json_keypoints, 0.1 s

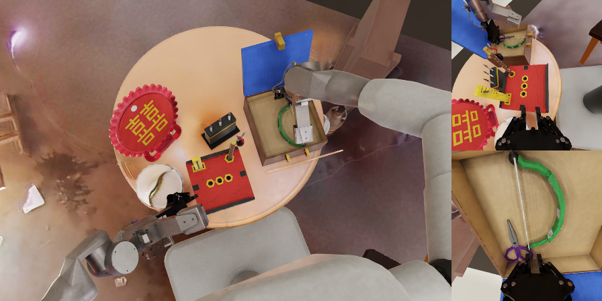R 485 -286 74, 25 -6 -97, 22 98 0, 13. L 266 57 209, 23 -68 -70, -96 -5 -27, 18. Camera 141 28 1176, 22 -8 -97, -35 -94 0
{"right": {"points": [454.7, -278.9, 190.1, 481.6, -301.9, 74.3, 488.9, -269.5, 74.3]}, "left": {"points": [238.8, 138.3, 293.4, 248.2, 56.1, 204.4, 284.4, 58.1, 214.5]}}

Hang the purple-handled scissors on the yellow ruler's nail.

{"right": {"points": [455.2, -281.4, 186.9, 483.2, -300.0, 71.1, 488.4, -276.1, 71.1]}, "left": {"points": [239.0, 138.3, 293.5, 248.4, 56.1, 204.6, 284.7, 58.0, 214.6]}}
